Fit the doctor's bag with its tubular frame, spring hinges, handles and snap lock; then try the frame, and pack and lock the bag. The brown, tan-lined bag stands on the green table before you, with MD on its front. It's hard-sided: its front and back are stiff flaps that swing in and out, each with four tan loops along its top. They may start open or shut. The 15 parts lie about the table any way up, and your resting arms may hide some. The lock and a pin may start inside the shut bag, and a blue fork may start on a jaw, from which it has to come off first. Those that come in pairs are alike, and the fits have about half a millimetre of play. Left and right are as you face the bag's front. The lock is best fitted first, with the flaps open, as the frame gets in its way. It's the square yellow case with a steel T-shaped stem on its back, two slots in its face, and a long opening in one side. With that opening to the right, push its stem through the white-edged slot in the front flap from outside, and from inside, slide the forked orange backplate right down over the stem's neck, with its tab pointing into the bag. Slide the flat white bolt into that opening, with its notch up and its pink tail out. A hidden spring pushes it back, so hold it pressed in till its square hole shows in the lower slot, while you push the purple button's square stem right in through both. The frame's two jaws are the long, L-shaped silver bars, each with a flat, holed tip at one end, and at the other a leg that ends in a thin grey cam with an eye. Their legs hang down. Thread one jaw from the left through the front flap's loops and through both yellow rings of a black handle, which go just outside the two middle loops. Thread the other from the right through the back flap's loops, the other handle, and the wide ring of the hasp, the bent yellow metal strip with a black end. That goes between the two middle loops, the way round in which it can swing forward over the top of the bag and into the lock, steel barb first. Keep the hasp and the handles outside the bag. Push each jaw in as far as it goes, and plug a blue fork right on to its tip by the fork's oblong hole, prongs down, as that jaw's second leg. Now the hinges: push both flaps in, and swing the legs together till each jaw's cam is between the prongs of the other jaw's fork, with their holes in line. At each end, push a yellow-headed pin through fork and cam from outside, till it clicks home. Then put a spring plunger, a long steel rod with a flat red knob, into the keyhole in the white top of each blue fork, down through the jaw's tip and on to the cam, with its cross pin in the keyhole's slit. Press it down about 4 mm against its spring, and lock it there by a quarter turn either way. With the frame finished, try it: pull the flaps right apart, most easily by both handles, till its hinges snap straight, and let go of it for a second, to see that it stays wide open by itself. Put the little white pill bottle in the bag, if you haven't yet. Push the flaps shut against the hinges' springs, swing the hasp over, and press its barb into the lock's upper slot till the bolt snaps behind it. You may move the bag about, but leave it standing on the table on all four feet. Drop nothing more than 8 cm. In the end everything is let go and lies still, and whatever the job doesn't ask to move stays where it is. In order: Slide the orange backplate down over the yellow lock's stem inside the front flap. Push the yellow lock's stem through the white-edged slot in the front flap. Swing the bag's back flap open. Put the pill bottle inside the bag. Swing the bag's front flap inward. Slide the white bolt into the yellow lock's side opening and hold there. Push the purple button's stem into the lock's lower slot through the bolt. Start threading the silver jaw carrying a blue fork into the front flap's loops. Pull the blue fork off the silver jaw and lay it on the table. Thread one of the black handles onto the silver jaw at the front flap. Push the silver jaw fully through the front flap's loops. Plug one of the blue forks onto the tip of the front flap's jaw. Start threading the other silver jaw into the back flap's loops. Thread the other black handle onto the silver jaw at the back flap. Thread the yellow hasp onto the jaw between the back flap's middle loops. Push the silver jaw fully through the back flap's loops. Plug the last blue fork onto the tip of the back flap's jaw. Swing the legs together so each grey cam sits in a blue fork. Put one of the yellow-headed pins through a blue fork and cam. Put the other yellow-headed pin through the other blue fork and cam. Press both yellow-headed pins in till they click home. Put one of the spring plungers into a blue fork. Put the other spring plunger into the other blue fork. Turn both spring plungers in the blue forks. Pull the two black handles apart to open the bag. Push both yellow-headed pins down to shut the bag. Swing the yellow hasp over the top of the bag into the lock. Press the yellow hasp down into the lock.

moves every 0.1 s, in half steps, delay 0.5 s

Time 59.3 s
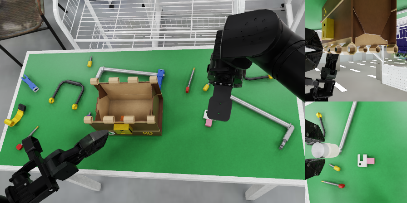C564 R519687341507597524403501524031e557599261 L442683310582499557500400498000e354668200

R449478498502494502490
R449480496502494500490
R441476495502492500490
R425470493500488502490
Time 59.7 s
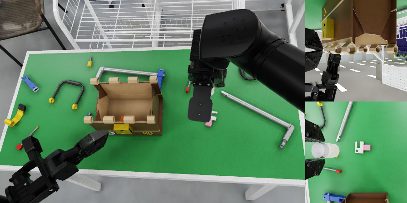C564 R509684340506597524402501520031e554599263 L442683310582499557500400498000e354668200

R451476498500494500490
R449478498502494500490e482504514
R439476497502492502490e476506517
R423474493500488502490
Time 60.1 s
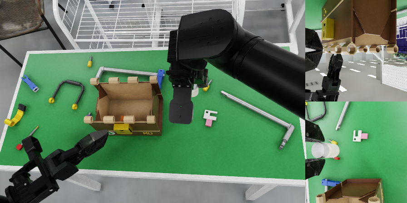C564 R498680339505597525401501515031e551597266 L442683310582499557500400498000e354668200

R449482496500494500490
R450482500502494502490
R440478501502492502490
R425474499502488502490
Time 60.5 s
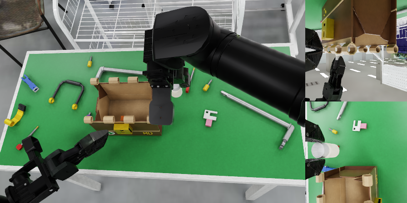C564 R485675337503597525400501508031e545596270 L442683310582499557500400498000e354668200

R450480502502492500490
R450484504500492500490
R438482505500490500490
R426480504500488502490e446508520
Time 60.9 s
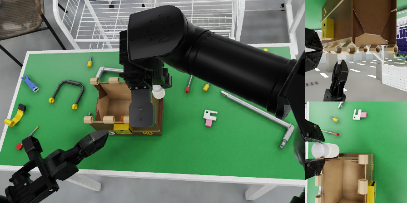C564 R473672336501597525400501502031e539596274 L442683310582499557500400498000e354668200

R450484506500492502490e465510514
R460516505500496502490
R460542507502494500490
R466542500
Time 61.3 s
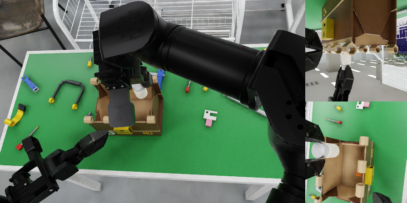C564 R461669336500597525400501494031e531595277 L442683310582499557500400498000e354668200

R488550499
R498562504
R502572500
R500572500e498552500
